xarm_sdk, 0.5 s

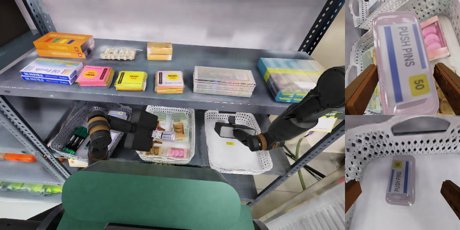R 529 -260 81, 79 3 -62, 0 -100 -5, 71. L 396 42 136, 36 -61 -70, -82 14 -55, 46. Camera -15 -17 697, 69 2 -72, 7 -100 4
right.set_servo_cartesian([529.1, -260.3, 81.1, -175.2, -51.8, -3.9])
right.set_gripper_position(840)
left.set_servo_cartesian([396.4, 41.6, 136.3, -142.1, -26.8, -119.1])
left.set_gripper_position(542)

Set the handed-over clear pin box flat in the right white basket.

right.set_servo_cartesian([529.1, -260.3, 81.2, -175.1, -51.8, -3.9])
right.set_gripper_position(847)
left.set_servo_cartesian([383.2, 33.5, 135.3, -142.2, -23.6, -125.4])
left.set_gripper_position(349)
